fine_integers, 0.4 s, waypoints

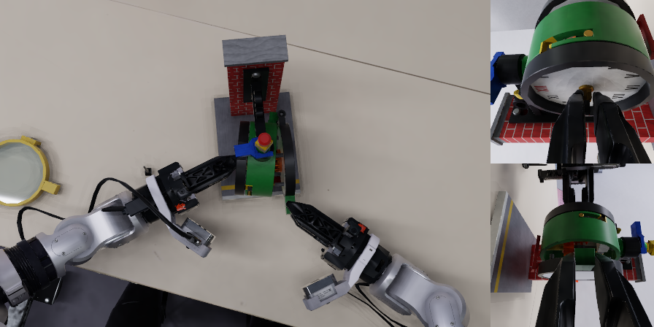R 249 -74 96, 42 91 2, -2 -1 100, 14. L 295 14 98, 60 -80 3, 8 2 -100, 8. Camera 142 -30 848, 20 4 -98, 18 -98 0
24949,-7365,9605,4210,19599,19851,1393,29533,1403,9765,-5285,18130,-18296,778

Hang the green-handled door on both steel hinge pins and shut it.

24522,-6157,9602,5318,18906,19309,0,29538,1397,9769,-5280,18135,-18301,0
